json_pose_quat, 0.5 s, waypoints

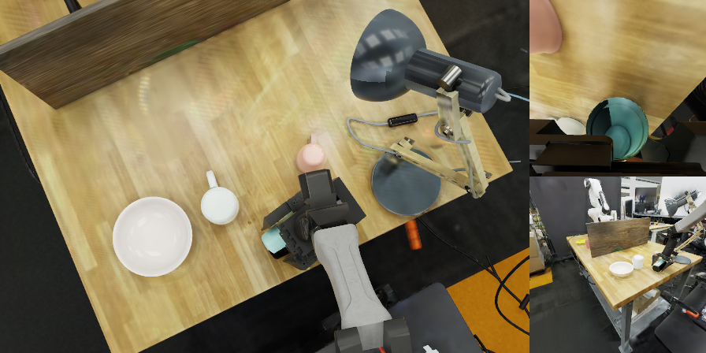R 404 -38 33, 12 25 -96, -98 -12 -16, 73. Camera 388 -4 1135, 13 -7 -99, -48 -88 0
{"arm": {"position": [0.404, -0.038, 0.033], "rotation": [0.136, -0.747, 0.649, 0.036], "gripper": 0.073}}

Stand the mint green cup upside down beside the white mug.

{"arm": {"position": [0.399, -0.044, 0.079], "rotation": [0.136, -0.751, 0.645, 0.027]}}
